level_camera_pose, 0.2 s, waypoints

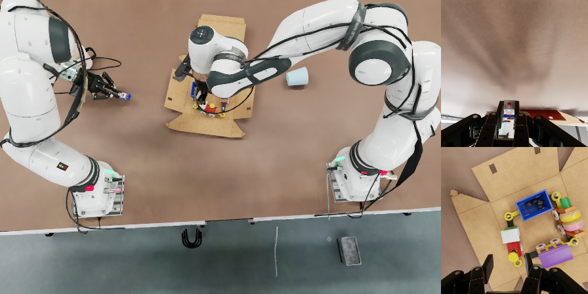R -70 1000 532, -2 100 -3, 48 3 88, 52. L -470 1090 598, 77 61 -16, 21 0 98, 19. Camera 1139, -1 95 31, 100 1 0
R483750383498600497548503588052 L383772399577561484521500598019

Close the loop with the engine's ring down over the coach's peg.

R480753385500600499539500592052 L383772399577561483521500598018
